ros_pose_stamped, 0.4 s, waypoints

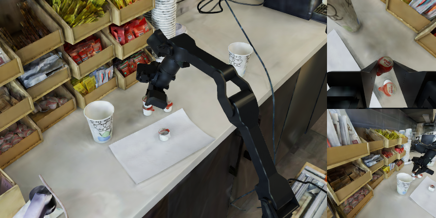R 516 -33 60, 37 29 -88, 67 -74 4, 34. Camera -169 641 868, 50 -55 -66, -74 -67 0
pose: {position: {x: 0.5158, y: -0.0330, z: 0.0595}, orientation: {x: -0.904, y: -0.353, z: -0.231, w: 0.069}}
gripper: {position: 0.0338}

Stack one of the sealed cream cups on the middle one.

pose: {position: {x: 0.5158, y: -0.0330, z: 0.0571}, orientation: {x: -0.904, y: -0.353, z: -0.232, w: 0.068}}
gripper: {position: 0.0444}
